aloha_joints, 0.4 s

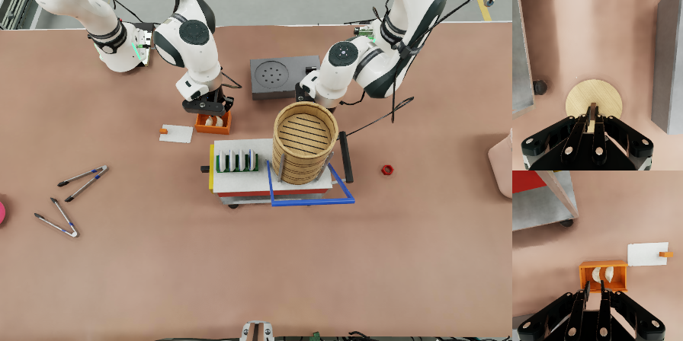R joints 56 11 -3 -138 1 150 60, 296 -129 83, 0 0 -100, -12 -99 0, 27. L joints -21 14 -20 -148 16 160 35, 324 226 39, -1 0 -100, -100 -1 1, 13. Camera 829 27 933, -35 -2 -94, 0 100 -2
[-0.358, 0.244, -0.346, -2.575, 0.279, 2.790, 0.603, 0.14, 0.975, 0.193, -0.050, -2.413, 0.015, 2.625, 1.051, 0.30]

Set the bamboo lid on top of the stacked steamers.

[-0.340, 0.210, -0.372, -2.585, 0.244, 2.769, 0.627, 0.00, 0.975, 0.193, -0.050, -2.413, 0.015, 2.625, 1.051, 0.30]
